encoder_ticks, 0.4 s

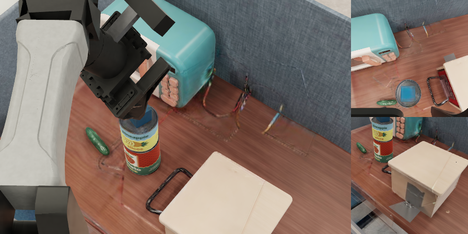R joints 37 93 96 -72 26 48, 293 165 212, 51 -17 -84, -27 -96 3, 74. Camera -11 -175 849, 43 34 -84, 62 -78 0
2471,3111,3136,1226,2346,2591,74

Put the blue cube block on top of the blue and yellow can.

done
